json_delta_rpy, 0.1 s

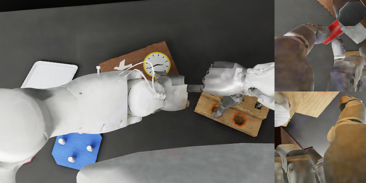R 393 -167 46, -7 18 -98, -70 -71 -8, 94, tips -62 -45 198, -63 -154 196, -22 -77 97, -3 -81 91, 17 -86 82. L 392 -69 50, 18 4 -98, 24 -97 1, 9, tips -38 92 189, -38 109 190, -17 81 98, 1 83 91, 21 85 83. Camera 196 38 899, 27 -3 -96, -10 -99 0

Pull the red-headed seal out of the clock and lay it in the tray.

{"right": {"grip": 1.00}, "left": {"position": {"x": -3.5, "y": -0.5, "z": -0.1}, "rotation": {"roll": 0.1, "pitch": 0.0, "yaw": -0.1}, "grip": 0.00}}
